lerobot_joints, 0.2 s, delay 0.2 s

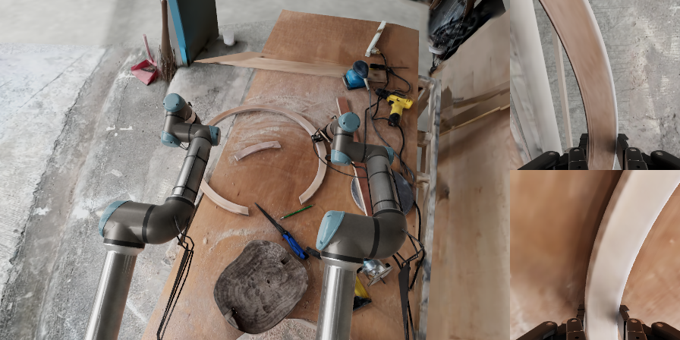R joints 83 -21 37 -130 -76 -21, 985 -222 18, 41 21 -89, -32 94 7, 37. L joints 86 -16 23 -115 -98 12, 981 327 28, 30 -17 -94, 31 95 -7, 33. Camera 82 14 1151, 53 4 -84, 7 -100 0
{"right_j1.pos": 83.3, "right_j2.pos": -20.8, "right_j3.pos": 36.9, "right_j4.pos": -129.6, "right_j5.pos": -75.6, "right_j6.pos": -21.5, "right_grip.pos": 42, "left_j1.pos": 86.0, "left_j2.pos": -15.5, "left_j3.pos": 22.6, "left_j4.pos": -115.5, "left_j5.pos": -98.4, "left_j6.pos": 11.9, "left_grip.pos": 38}

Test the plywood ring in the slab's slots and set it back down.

{"right_j1.pos": 83.4, "right_j2.pos": -20.7, "right_j3.pos": 36.9, "right_j4.pos": -129.6, "right_j5.pos": -75.6, "right_j6.pos": -21.4, "right_grip.pos": 66, "left_j1.pos": 86.0, "left_j2.pos": -15.5, "left_j3.pos": 22.7, "left_j4.pos": -115.7, "left_j5.pos": -98.3, "left_j6.pos": 11.9, "left_grip.pos": 66}
